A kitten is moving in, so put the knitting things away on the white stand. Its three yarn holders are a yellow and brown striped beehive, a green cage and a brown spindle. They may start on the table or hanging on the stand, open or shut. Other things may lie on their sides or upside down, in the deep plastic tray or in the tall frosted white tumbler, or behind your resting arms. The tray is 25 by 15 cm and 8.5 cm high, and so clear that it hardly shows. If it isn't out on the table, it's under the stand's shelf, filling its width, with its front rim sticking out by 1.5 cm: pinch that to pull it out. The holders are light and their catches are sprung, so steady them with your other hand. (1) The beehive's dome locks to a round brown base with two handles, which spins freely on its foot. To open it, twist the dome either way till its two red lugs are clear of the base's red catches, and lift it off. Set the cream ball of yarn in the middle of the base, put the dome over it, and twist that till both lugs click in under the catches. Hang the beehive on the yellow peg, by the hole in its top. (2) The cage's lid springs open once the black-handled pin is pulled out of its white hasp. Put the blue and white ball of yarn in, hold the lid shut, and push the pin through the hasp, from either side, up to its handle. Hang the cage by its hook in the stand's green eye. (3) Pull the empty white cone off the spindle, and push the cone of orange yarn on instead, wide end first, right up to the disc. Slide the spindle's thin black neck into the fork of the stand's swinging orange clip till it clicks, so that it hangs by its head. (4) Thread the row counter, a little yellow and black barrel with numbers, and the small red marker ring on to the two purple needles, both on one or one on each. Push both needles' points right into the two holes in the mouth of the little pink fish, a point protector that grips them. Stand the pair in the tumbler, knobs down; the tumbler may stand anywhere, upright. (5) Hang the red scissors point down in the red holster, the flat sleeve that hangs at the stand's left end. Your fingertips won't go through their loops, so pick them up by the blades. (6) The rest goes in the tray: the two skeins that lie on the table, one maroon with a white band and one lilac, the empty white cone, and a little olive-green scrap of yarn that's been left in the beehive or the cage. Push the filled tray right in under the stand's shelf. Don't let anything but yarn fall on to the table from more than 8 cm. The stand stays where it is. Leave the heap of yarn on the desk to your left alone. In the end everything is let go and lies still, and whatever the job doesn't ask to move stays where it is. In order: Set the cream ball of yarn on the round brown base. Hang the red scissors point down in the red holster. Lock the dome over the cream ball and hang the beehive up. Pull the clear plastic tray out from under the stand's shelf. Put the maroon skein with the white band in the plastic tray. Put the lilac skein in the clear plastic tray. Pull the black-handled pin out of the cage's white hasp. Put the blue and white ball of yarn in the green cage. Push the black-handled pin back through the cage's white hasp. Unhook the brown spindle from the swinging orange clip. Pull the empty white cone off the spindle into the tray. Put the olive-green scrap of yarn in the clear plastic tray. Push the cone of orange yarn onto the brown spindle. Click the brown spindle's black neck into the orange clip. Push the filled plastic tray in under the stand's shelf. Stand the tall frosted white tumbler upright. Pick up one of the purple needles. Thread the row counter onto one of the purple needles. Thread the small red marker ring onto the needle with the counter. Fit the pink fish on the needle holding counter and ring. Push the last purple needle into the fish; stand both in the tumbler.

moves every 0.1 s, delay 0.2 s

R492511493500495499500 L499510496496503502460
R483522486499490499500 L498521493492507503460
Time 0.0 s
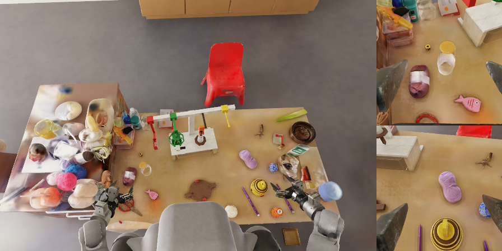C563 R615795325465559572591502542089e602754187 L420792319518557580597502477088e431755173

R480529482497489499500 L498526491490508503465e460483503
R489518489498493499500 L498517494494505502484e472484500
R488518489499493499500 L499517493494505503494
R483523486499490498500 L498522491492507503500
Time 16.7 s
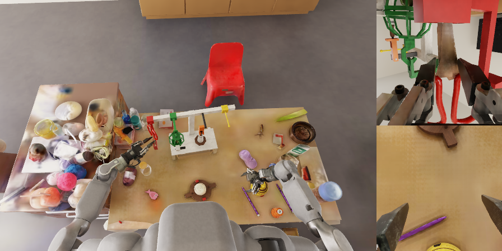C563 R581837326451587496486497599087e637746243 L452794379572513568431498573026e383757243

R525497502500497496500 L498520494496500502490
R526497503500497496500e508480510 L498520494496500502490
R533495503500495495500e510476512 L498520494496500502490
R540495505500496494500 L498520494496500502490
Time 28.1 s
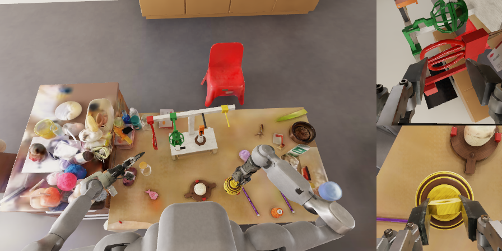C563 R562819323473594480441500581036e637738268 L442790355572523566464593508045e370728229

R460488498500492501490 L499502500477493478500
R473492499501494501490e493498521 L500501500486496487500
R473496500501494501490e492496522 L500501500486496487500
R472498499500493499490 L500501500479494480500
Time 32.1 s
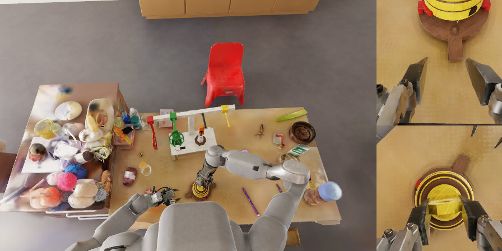C563 R518835321480594472418500558036e612735309 L490853314566569528534506406045e388762228

L503507496497499500500
L502506497
L503506497498500500500
L504506496497500500500
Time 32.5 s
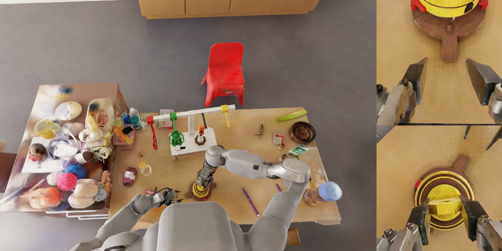C563 R518835321480594472419500558036e612733310 L491855313566570527535503406045e390765228

L504505497
L503504499
L501503499
Re500495502
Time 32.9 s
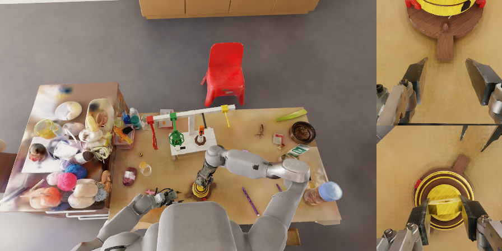C563 R518835321480594472418500558036e612733310 L493857312566570525535500406045e391766228

Re500495502
hold
hold
hold
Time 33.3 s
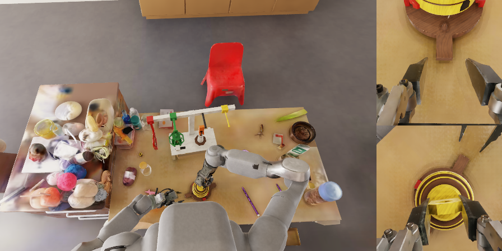C563 R518835321480594472418500558036e612732310 L493857312566571525535500406045e392767228

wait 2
R500502499 L508509504
R501504499501500500490 L515515507499500500500
R501504498 L516516506
R501504496 L511514506
R501503497 L509511504
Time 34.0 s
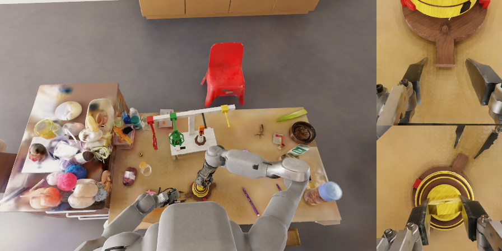C563 R517836321480594473419500558036e612733310 L497862314566571524535500406045e396770230

R501503498 L507508503
R501502499501500500490 L505506502
R501505499 L502503501
R501506497
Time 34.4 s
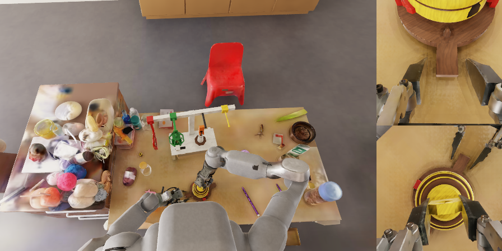C563 R517837321480594474419499558036e612733310 L500865315566571524535499406045e399773232

R502507497
R502507499
R501507499
R500507499
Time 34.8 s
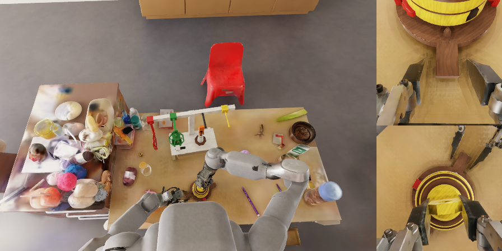C563 R518839320480594474419499558036e612734310 L501866315566571524535499406045e399774232

R500504499
R500502499
hold
hold
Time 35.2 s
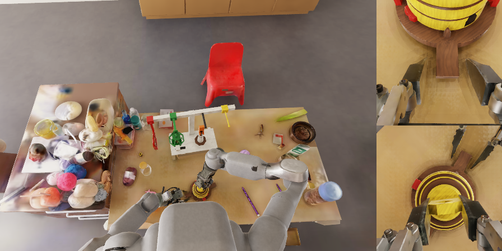C563 R518841320480595474419499558036e611734310 L501866315566571524535499406045e399774232

L500500500500500499460
L500500500500500499460
L499501500499500500466
L500501500500500500477
L500501500500499500477
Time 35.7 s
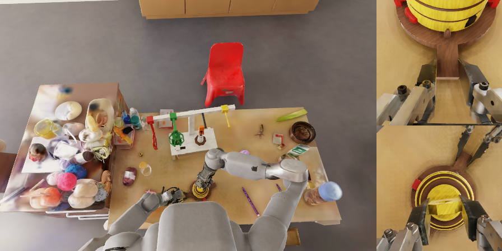C563 R518840320480594474419499558036e611734310 L501865315567570524535499406024e399774232

L500500500500499500477
hold
hold
hold
